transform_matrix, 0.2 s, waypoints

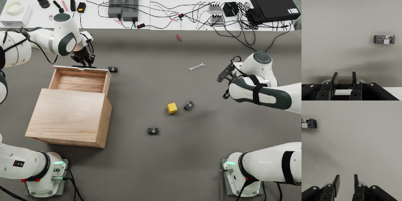R 371 -460 152, 0 0 -100, 72 -70 0, 31. L 570 359 151, -2 0 -100, -8 -100 0, 30. Camera -54 -17 1074, 39 -1 -92, 0 -100 1
right matrix: 0.697 0.717 0.001 0.371 0.717 -0.697 -0.004 -0.460 -0.003 0.003 -1.000 0.152; gripper: 0.031
left matrix: 0.997 -0.079 -0.020 0.570 -0.079 -0.997 0.000 0.359 -0.020 0.002 -1.000 0.151; gripper: 0.030

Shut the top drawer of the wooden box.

right matrix: 0.697 0.717 0.000 0.371 0.717 -0.697 -0.005 -0.460 -0.003 0.003 -1.000 0.152
left matrix: 0.997 -0.079 0.000 0.522 -0.079 -0.997 -0.003 0.362 0.000 0.003 -1.000 0.155; gripper: 0.031
